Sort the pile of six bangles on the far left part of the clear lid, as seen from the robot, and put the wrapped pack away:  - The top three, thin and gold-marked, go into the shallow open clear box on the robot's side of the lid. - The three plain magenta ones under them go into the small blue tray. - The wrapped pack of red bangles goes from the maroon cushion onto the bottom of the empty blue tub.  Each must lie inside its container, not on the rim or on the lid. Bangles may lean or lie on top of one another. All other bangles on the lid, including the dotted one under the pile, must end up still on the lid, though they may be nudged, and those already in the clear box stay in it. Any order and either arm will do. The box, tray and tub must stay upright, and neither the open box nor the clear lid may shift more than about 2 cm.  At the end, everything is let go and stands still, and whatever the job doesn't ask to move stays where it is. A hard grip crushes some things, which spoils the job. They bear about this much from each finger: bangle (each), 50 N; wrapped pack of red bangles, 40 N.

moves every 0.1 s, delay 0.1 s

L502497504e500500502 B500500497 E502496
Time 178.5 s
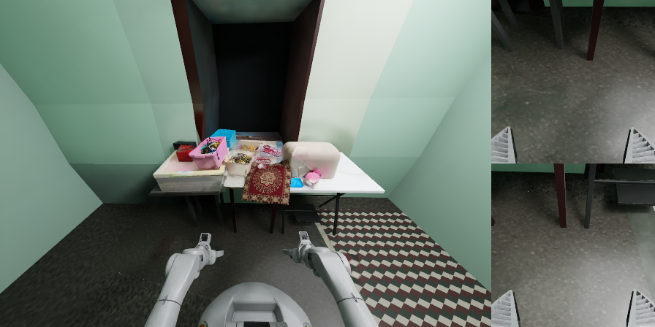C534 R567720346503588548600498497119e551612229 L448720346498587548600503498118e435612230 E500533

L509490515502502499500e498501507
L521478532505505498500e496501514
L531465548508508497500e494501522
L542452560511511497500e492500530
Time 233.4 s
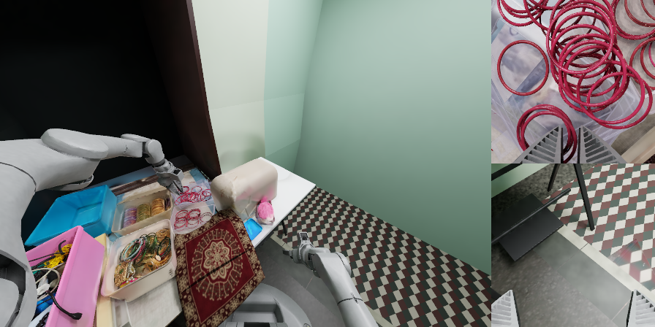C533 R569719347503588548600498497119e552611230 L402654400507598517468518407016e417530316 E500533

L499500501500500500495
L500499500500500500495
L501501498499500500495
L500500500499500500495
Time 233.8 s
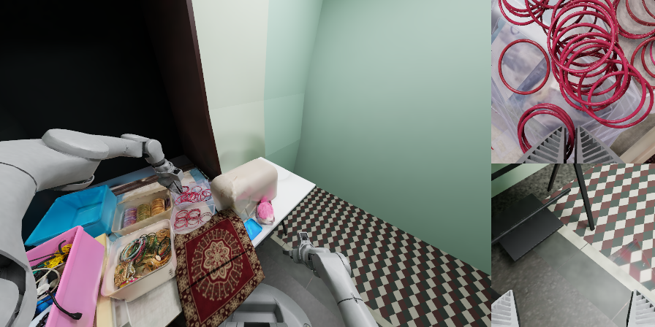C533 R569719347503588548600498497119e552611230 L402654400506598517469518407008e418531316 E500533

L500500500500500500495
L502502498500501500495e498498499
L499500499500500500495
L498500500500500501507
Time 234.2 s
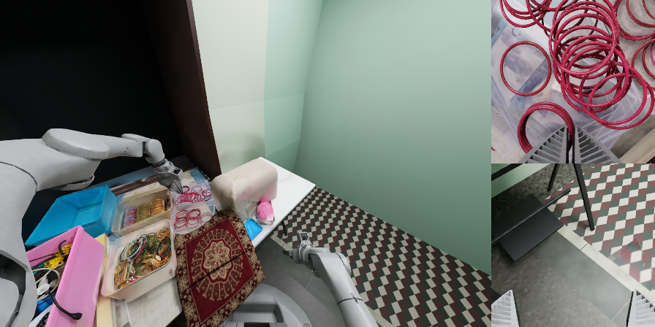C533 R569719347503588548600498497119e552611230 L402654400507598517469518407005e418530316 E500533

hold
hold
hold
hold
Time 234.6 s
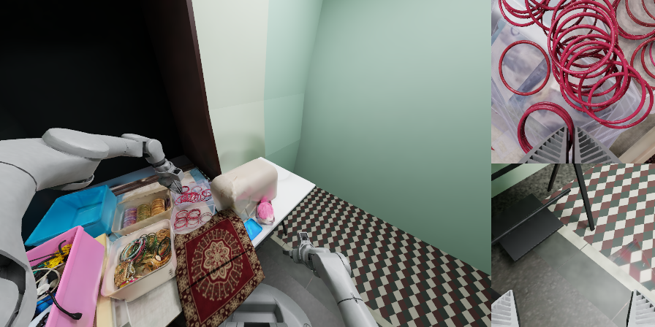C533 R569719347503588548600498497119e552611230 L402654400506598517468518407005e418530316 E500533

L499494500
L499488500
L499483501
L498483501
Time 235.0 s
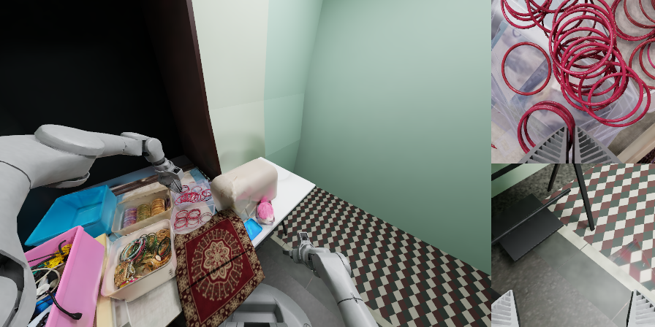C533 R569719347503588548600498497119e552611230 L402651400506598517468518407005e417528316 E500533

L499483501
L499487500
L499487500
L498485500
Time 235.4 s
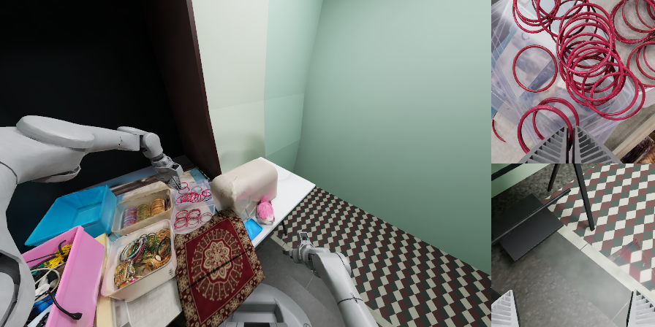C533 R569719347503588548600498497119e552611230 L402646400506598517468518407005e415523314 E500533

L498483500
L499483500
L499483500
L499487501
